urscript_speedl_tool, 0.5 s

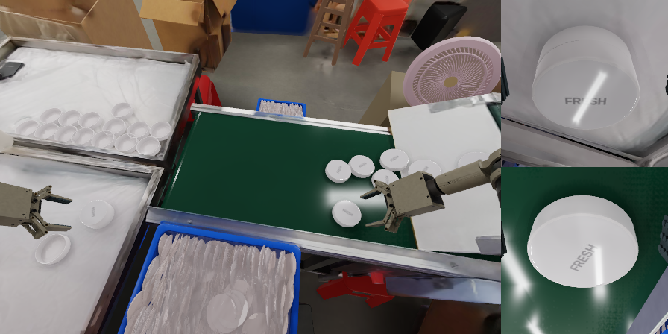R 329 603 198, -37 93 2, -7 0 -100, 75. L -509 592 184, 33 94 11, -37 1 93, 74. Base. Head 0 60. Camera 637, 0 87 50, 100 0 0

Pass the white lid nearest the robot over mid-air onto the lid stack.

speedl(in_tool([0.006, -0.002, 0.049, 0.00, 0.00, -0.02]), a=5) # right
rq_move(1) # right
speedl(in_tool([0.000, 0.000, 0.000, 0.00, 0.00, 0.00]), a=5) # left
rq_move(1) # left
set_base([0.000, 0.000, -0.002])
set_head([0.00, 0.00])
